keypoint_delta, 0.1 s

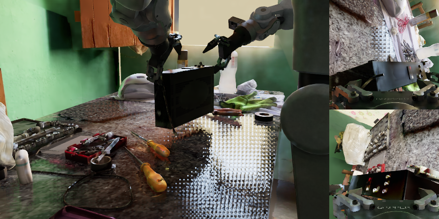R 133 100 987, -76 51 -41, 21 79 58, 102. L 17 99 825, 23 55 80, 47 -79 40, 102. Camera 304, 0 25 97, 100 0 0

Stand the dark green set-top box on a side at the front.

R508494480507495493494491487 L520494495508493496508497505
